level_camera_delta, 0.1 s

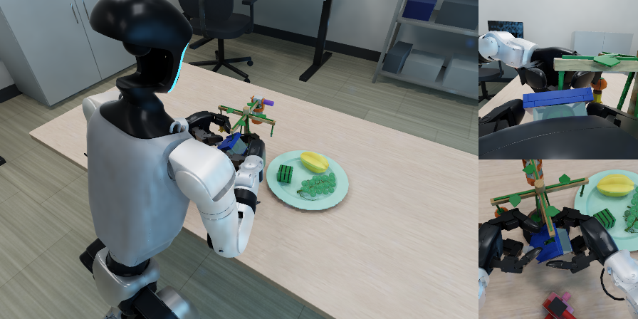R -26 559 664, -82 -3 58, 58 -4 82, 64, tips -37 44 134, -40 118 127, -59 42 53. L -43 536 677, 81 -6 -58, 58 0 82, 28, tips 25 65 119, 26 102 121, 54 44 49. Camera 694, 0 68 73, 100 0 0

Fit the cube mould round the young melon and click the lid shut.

R507505499498503499506i500500500 L499501502500498500506t500500500i500500500
